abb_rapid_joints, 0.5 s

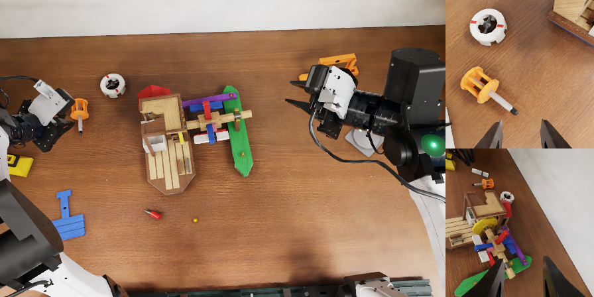R joints 5 73 78 -40 -44 -51, 332 -105 372, 52 74 -43, 85 -37 38, 26. L joints 30 108 83 -46 34 71, 411 376 146, 51 -36 -78, -70 -71 -13, 28. Camera 19 32 914, 37 -2 -93, -4 -100 0
T_ROB_R: MoveAbsJ [5.1,73.0,77.9,-40.1,-43.6,-51.3], vmax, fine, tool0;
T_ROB_R: g_MoveTo 26.5;
T_ROB_L: MoveAbsJ [29.5,108.5,83.3,-46.0,33.8,71.1], vmax, fine, tool0;
T_ROB_L: g_MoveTo 28.2;

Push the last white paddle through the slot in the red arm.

T_ROB_R: MoveAbsJ [4.7,73.8,80.6,-41.0,-45.8,-49.8], vmax, fine, tool0;
T_ROB_R: g_MoveTo 27.1;
T_ROB_L: MoveAbsJ [35.4,122.7,100.0,-51.5,30.0,66.6], vmax, fine, tool0;
T_ROB_L: g_MoveTo 29.0;
